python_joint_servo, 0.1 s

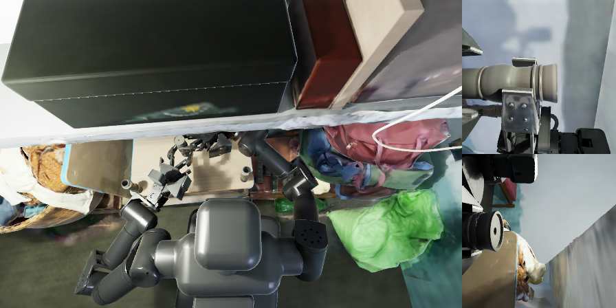R joints -45 -13 48 -93 -48 20 53, 390 179 299, -30 95 7, 95 30 0, 37. L joints 40 47 12 -153 45 15 13, 390 178 237, 91 -41 -1, -41 -91 0, 60. Camera 63 -17 1113, 33 1 -94, -2 -100 -1
right.servo_j([-0.781, -0.233, 0.830, -1.621, -0.843, 0.352, 0.929])
right.gripper.move(0.037)
left.servo_j([0.696, 0.819, 0.205, -2.668, 0.786, 0.264, 0.219])
left.gripper.move(0.060)

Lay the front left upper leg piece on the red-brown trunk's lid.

right.gripper.move(0.000)
left.servo_j([0.706, 0.819, 0.214, -2.669, 0.786, 0.258, 0.216])
left.gripper.move(0.084)
